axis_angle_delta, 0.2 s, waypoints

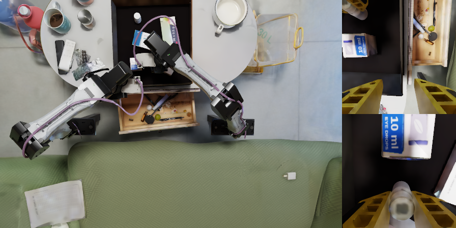R 287 7 61, -5 33 -94, 99 12 -1, 27. L 189 127 132, 7 -24 -97, -100 -7 -5, 41. Camera 151 2 1101, -8 -7 -99, 1 -100 7

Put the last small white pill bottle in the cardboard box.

right position: 0.3 0.1 -0.9; rotation: -0.76 -0.63 -0.15 0.7; gripper: 2.2
left position: 0.0 0.0 0.0; gripper: 4.0
